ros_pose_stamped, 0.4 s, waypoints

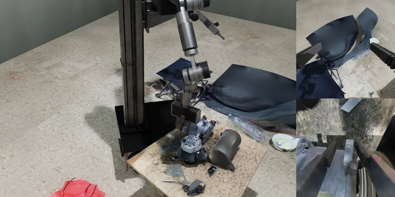R 94 -367 67, 0 0 -100, -69 72 0, 34. L 586 399 285, 73 2 -68, 1 -100 -3, 92. Base. Camera -388 -1744 1281, 16 81 -56, 98 -19 0
right_pose: {position: {x: 0.0936, y: -0.3671, z: 0.0668}, orientation: {x: -0.374, y: 0.928, z: 0.000, w: 0.001}}
right_gripper: {position: 0.0344}
left_pose: {position: {x: 0.5856, y: 0.3987, z: 0.2849}, orientation: {x: -0.917, y: 0.002, z: -0.400, w: 0.013}}
left_gripper: {position: 0.0920}
base: {forward: 0.0000, left: 0.0000, turn_left: 0.000}

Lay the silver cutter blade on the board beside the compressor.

right_pose: {position: {x: 0.0811, y: -0.3804, z: 0.0727}, orientation: {x: -0.375, y: 0.927, z: -0.002, w: -0.001}}
right_gripper: {position: 0.0350}
left_pose: {position: {x: 0.5856, y: 0.3985, z: 0.2849}, orientation: {x: -0.916, y: 0.002, z: -0.400, w: 0.013}}
